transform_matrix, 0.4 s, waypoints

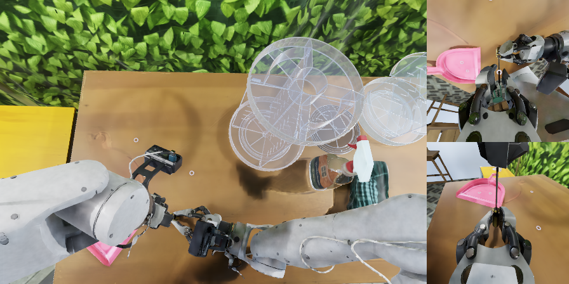R 298 57 60, 31 94 -16, 95 -30 6, 14. L 307 80 149, -5 -19 -98, -41 -89 19, 10. Camera 299 7 720, 29 -7 -96, -1 -100 7
right matrix: -0.006 0.952 0.306 0.298 0.168 -0.301 0.939 0.057 0.986 0.057 -0.158 0.060; gripper: 0.014
left matrix: 0.910 -0.412 -0.050 0.307 -0.414 -0.890 -0.191 0.080 0.035 0.194 -0.980 0.149; gripper: 0.010

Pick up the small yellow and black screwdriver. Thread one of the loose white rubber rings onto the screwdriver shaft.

right matrix: -0.004 0.954 0.301 0.298 0.169 -0.296 0.940 0.057 0.986 0.054 -0.160 0.060; gripper: 0.000
left matrix: 0.910 -0.411 -0.058 0.303 -0.414 -0.891 -0.186 0.074 0.025 0.194 -0.981 0.115; gripper: 0.008
